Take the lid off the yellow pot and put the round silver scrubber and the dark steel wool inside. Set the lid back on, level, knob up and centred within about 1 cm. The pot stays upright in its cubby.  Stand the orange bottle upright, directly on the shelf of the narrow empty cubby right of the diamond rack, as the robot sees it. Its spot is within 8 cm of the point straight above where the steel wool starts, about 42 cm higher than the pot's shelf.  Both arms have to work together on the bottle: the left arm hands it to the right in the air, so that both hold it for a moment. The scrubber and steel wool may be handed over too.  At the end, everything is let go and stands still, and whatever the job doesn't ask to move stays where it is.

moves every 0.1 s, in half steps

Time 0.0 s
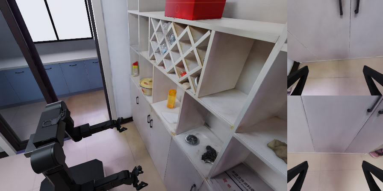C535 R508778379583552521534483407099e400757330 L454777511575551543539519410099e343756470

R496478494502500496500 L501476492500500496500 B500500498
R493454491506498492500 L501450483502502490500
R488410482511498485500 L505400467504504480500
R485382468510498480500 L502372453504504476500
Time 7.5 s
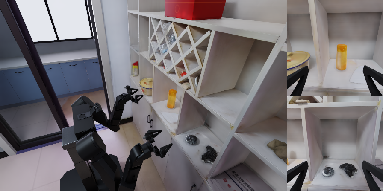C535 R537657378587477544545500411099e477740333 L496662497588488545545500411099e430742489

B520496504
B520497504
B520497504
B520497504
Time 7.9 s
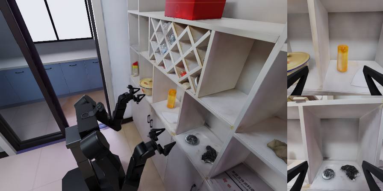C535 R542657381587477545546500411099e482740336 L500662500588488546546500411099e434742491

B520496504
B520496504
B520496504
B520496504
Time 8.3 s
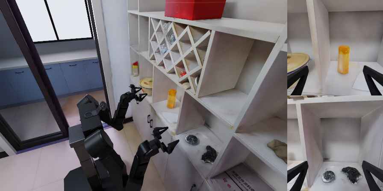C535 R547657384586477545547500411099e487740338 L504662502588488546547500412099e438742493

B520496504
B520496504
B520496504
B520496504
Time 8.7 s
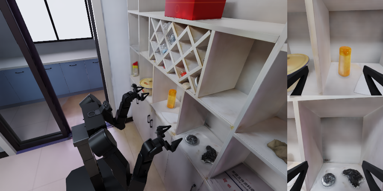C535 R551657386586477546547500412099e492740340 L507662505587488547547500412099e442742495

B520496504
B520497504
B515497503
B510498502
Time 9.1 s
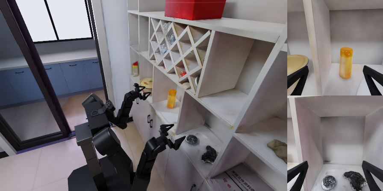C535 R556657389585477547548500412099e497740343 L511662508587488548548500412099e446742497

B505498501
hold
hold
hold
R490512518498488504500 L512510495496502507500
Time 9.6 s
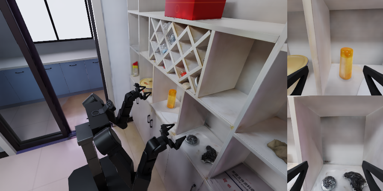C535 R556657390585478548549500413099e497740343 L512663508587488548548500412099e447742497

R480526537495478504500 L524522490492504514500
R464548565492462507500 L547536480485508526500
R452568587488448509500 L567554473478512536500e538476498
R449578595487444511500 L591552480479514534500e543470501
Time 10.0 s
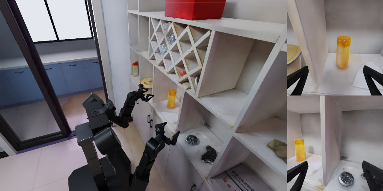C535 R549663402571481568569496428099e493742341 L518669506589506546546500411099e450740498

R451584601485442515500 L607554493484512532500
R456586599485444515500 L611552518487504523500
R456582599487444516500 L610546524490504513500
R464574585487452516500 L591542530491502511500e519474520
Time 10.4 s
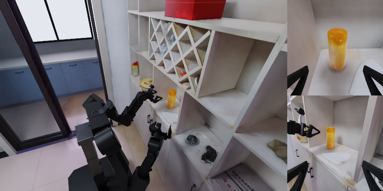C535 R536679424533494594594496467099e491742339 L539678509589522540541500409099e456734499

R469564572489458512500 L576536528492500510500e516472525
R481544551492470510500 L554522518498500508500
R492530535495482509500 L538524519498500508500
R495514518497490505500 L520516509
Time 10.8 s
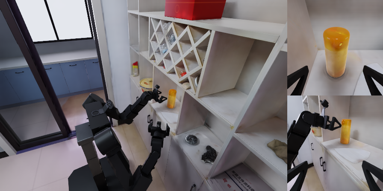C535 R532686433516500599599499484099e494741340 L548681512588525540541500409099e459731502

R498508508 L509512505
L503506504
L503506502e497496510
R501502503 L503506504
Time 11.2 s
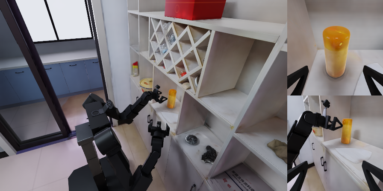C535 R532687433515500599599500485099e494741340 L549681512588526540541499409099e459731502

R501502503 L503506504
L503504502
L503504499
hold
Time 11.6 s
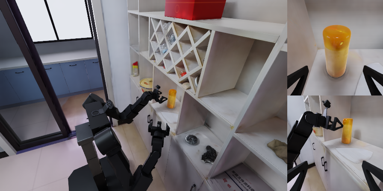C535 R532687434514500599599501486099e494741340 L549682512588527539541500409099e459730503

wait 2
L519504506
L536510513
L551516519
L557522520
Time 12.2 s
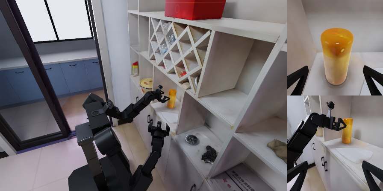C535 R532687434514500599599501486099e494741340 L555683515588525540541500409099e460728504

L557522520e518472512
L554522518e517472514
L551518519
L547522526
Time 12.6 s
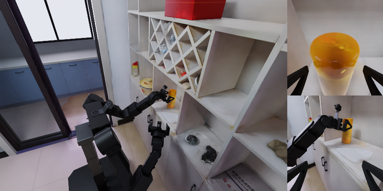C535 R532687434514500599599501486099e494741340 L565685519589525539540500409099e464723506

L538522521
L530518512
L517508503497500501460
L508504498497500501460e502492505
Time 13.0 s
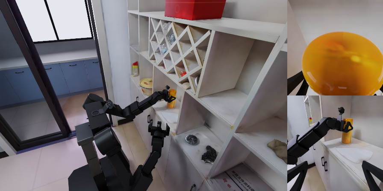C535 R532687434514500599599501486099e494741340 L571688523588527540542500409078e465720507

L504500493498502499470e502494505
L502498492502502501486
L499498502500500500486
L499496502500500500486
L493484501
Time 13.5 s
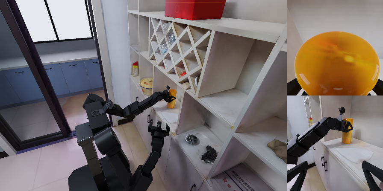C535 R532687434514500599599501486099e494741340 L572689521588527539541500409070e466719507

L489468499
L485452494
L483436490501500494490
L487444490503500490490
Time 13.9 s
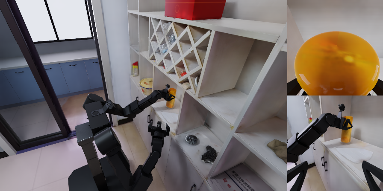C535 R532687434514500599599501486099e494741340 L570684521587530539541499409070e467718508

L492462493504500493490e500488512
L494486494e497494510
L496486495
L497482494
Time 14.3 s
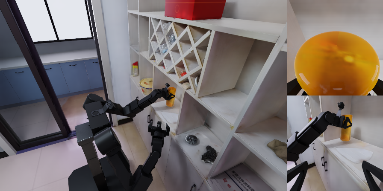C535 R532687434514500599599501486099e494741340 L569683521587529540542500409070e467716509

L498482492
L498486492
L498492495
L500498496
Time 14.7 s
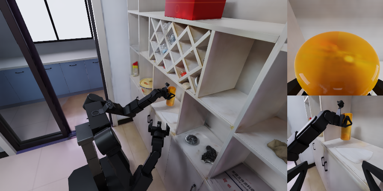C535 R532687434514500599599501486099e494741340 L569681521588527540541500409070e467716509

hold
hold
L485498482500506500490
L470494463500512500490
L444492437502520497490
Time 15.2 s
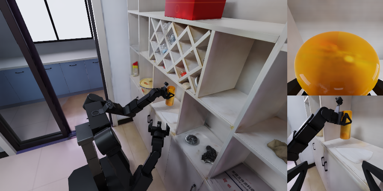C535 R532687434514500599599501486099e494741340 L565676515590526535536499407070e466717510

L424506419500526500490
L415512402500530500490
L417498394501532498490
L429490385501542498490
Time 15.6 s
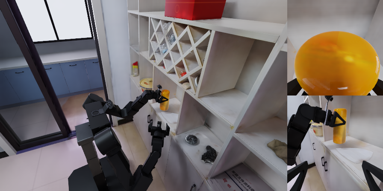C535 R532687434514500599599501486099e494741340 L550676495595527512513499401070e460724510

L439490384499550497490
L450500392501550498490e483508511
L460504395500550500490e489502512
L471508416503540502490
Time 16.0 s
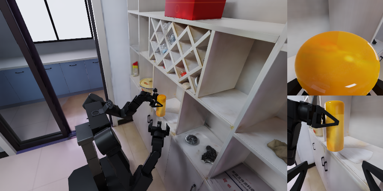C535 R532687434514500599599501486099e494741340 L542673474594526479478498402070e459724511

L480502429502532501490
R503500524 L486502447499524502490
R505500549 L492500461500516500490e503488511
R506498581 L497498476498510499490e501486514
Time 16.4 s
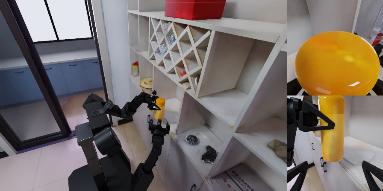C535 R533687440515501599599500485099e497741346 L538673461588526461459499409070e459724511

R505500599 L499498493
R503500598 L501502510
R504500587 L502502508
R506502567 L502502505
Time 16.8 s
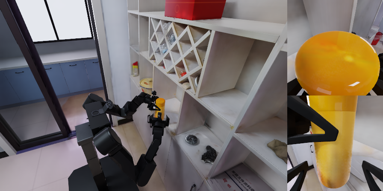C535 R534687457514501599599500486099e503743362 L538673461588526460459499409070e459722512

R506500556 L502502505e495488518
R506502542 L502502505e496486520
R506500538 L500502504
R504500523
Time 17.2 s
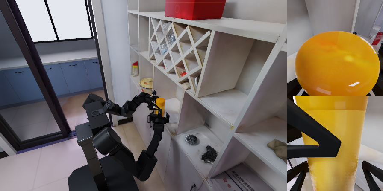C535 R536687465514501599599501486099e505743369 L538674462588527461460499408070e459721515

R500500512 L500500496
R501500503500500500460 L500500496
R501502503500500500460
R499500502501500498469
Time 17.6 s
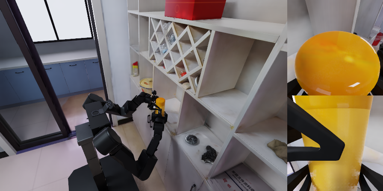C535 R535687466513501599599500487074e505743369 L538673462588526461460499408070e459721515

R502500501502502501481 L500502496
R503502502502502501481 L500502496
R502502501500502500481
L499502497
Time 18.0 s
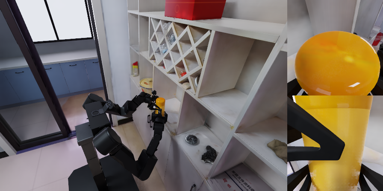C535 R535687466513500599599500487074e505743369 L538673462588526461460499408070e459721515

L499502497
L499502497
L500502496
L500502496
L499502497
L499502497
L499502497
L500502496500500500531
L500502496500500500531
L499502497502500501523
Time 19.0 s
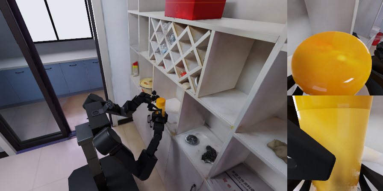C535 R536687466514501599599500486074e505743370 L538673461588526461460499409097e459721515

L502502501500500500505
hold
hold
hold
L480498512
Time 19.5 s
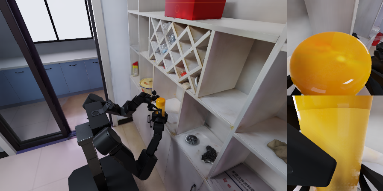C535 R536687466514501599599500486074e505743370 L538673461588526461460499409099e459721515

L459490521
L427480549500498500461
L410478576500496500461e429488575
R504490477500498500490 L418484610501492498475e402482594
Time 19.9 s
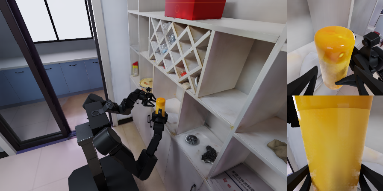C535 R535687466513501599599501487074e505742368 L525670470587528459458497409061e450720523

R507480454500496500490 L435500633506490501495
R517460411501494498490 L450504644503488502500
R525450377500494496490 L455512642502488505500
R533440363499498493490 L459522647499488511500e369474562
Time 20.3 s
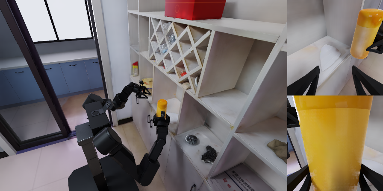C535 R537681450504500600600504496074e508738357 L513668494588528462460501408059e429716538

R531436364498496495490 L465518657497486510500e370462556
R532422373499498493490 L468514663502474513500
R541412381498504495490 L472506656497466514500
R549396397500522496490 L477496643495454513500
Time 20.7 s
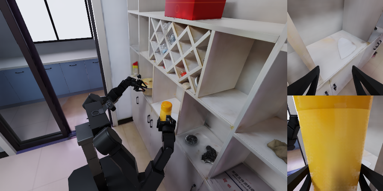C535 R542666427503500600600503497074e512726340 L506667521591534477476500403059e411708547

R554386407499540497490 L476490645496442516500
R539374421499542493490 L478480637498440515500e457432528
R527364431500540488490 L481466632500442512500e466418532
R526362432499538490490 L485474634505444516500
